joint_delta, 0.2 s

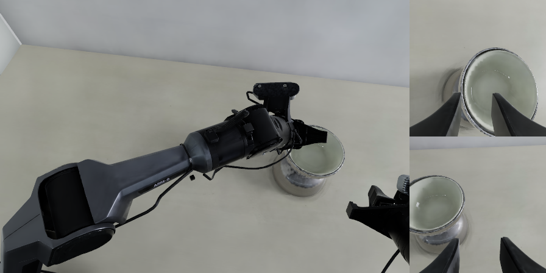R joints -2 42 -30 0 30 1, 241 -311 244, 80 -5 -59, -6 -100 0, 35. L joints -54 123 -112 14 44 -57, 366 -149 210, 51 -40 -76, -19 -91 36, 25. Camera 31 -23 728, 50 8 -86, 15 -99 0

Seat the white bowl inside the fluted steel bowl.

R500500500500500500501 L492470513495534507510
